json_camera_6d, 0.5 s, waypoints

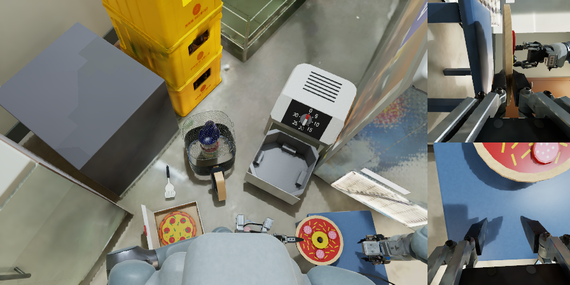R 535 391 1066, -20 37 91, -6 -93 37, 50. L 324 362 1094, 100 0 1, 1 -38 -93, 8. Camera 1449, -1 -37 -93
{"right": {"position": [0.535, 0.391, 1.066], "rotation": [-0.979, -0.023, -0.204, -0.056, -0.927, 0.371], "gripper": 0.050}, "left": {"position": [0.324, 0.362, 1.094], "rotation": [-0.002, -0.926, 0.377, 0.008, -0.377, -0.926], "gripper": 0.008}}

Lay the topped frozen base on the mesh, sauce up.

{"right": {"position": [0.535, 0.391, 1.066], "rotation": [-0.979, -0.023, -0.204, -0.056, -0.927, 0.371], "gripper": 0.050}, "left": {"position": [0.182, 0.240, 1.137], "rotation": [-0.482, -0.809, 0.337, 0.040, -0.404, -0.914], "gripper": 0.003}}
